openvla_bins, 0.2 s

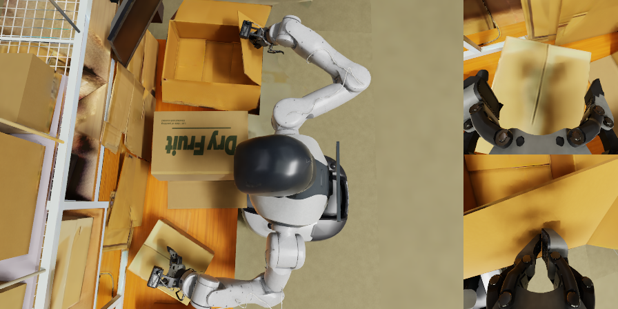R 90 -524 1328, -55 -18 82, 27 -96 -3, 0. L -281 435 1157, -77 -16 62, 32 -94 15, 121. Camera 1485, 0 -17 -99

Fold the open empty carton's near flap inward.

110 135 151 124 129 123 0 128 128 128 128 128 128 255
